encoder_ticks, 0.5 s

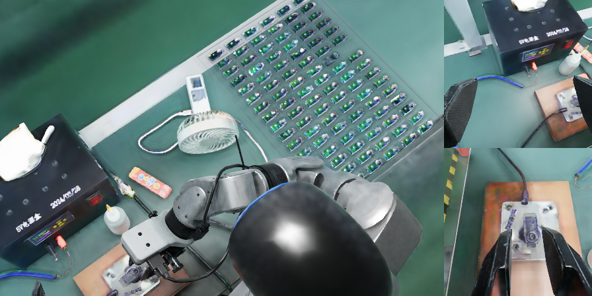R joints -49 -7 44 -23 20 73 32, 193 131 72, -1 77 -64, 100 0 -2, 24. L joints 24 79 79 -22 -68 81 -41, 230 286 223, 75 -31 -58, -35 -93 3, 82. Camera -6 123 937, 30 -23 -92, -61 -79 0
1488,1969,2544,1788,2278,2879,2412,24,2318,2952,2945,1796,1272,2969,1582,82

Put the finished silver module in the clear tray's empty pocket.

1480,1974,2567,1859,2265,2810,2422,24,2318,2952,2945,1796,1272,2969,1582,82
